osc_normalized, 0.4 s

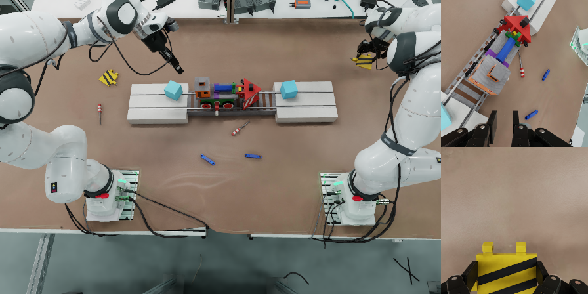R 649 -685 78, 8 8 -99, -25 -96 -10, 75. L 403 202 314, -26 -49 -83, -73 -46 50, 23. Camera -248 14 1157, 36 2 -93, 1 -100 -2

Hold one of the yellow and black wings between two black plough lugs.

[-0.190, 0.544, 0.179, 0.104, -0.020, -0.225, 0.20, 0.114, -0.418, 0.205, -0.110, 0.559, 0.066, 0.48]
